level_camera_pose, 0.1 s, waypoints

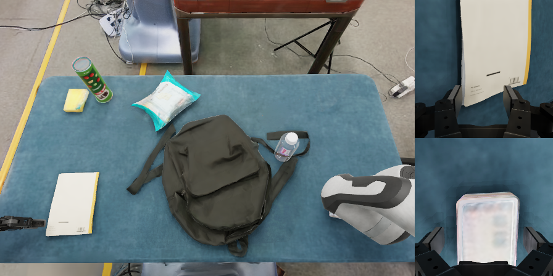R 437 849 125, 0 100 -1, -97 1 26, 85. L -538 806 61, 62 79 3, 79 -62 4, 45. Camera 867, -1 92 40, 100 1 0
R609712281500600499403501526085 L365701265562579503579438504045

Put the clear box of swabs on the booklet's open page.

R609711281500600500403500526085 L365701265561579503579438504045
